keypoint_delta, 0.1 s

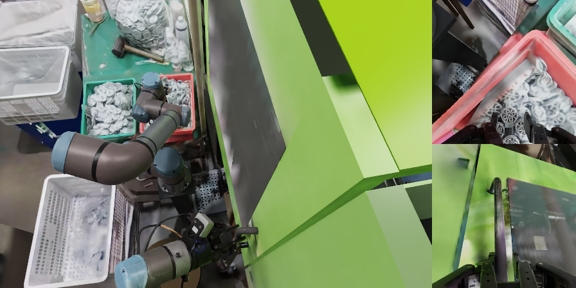R 57 824 131, 78 50 38, -44 0 90, 29. L -246 1247 733, 2 100 2, -74 0 67, 42. Camera 1318, 0 90 43, 100 0 0

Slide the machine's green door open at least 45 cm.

R498502528492497526488497514 L500499500504500498497501504
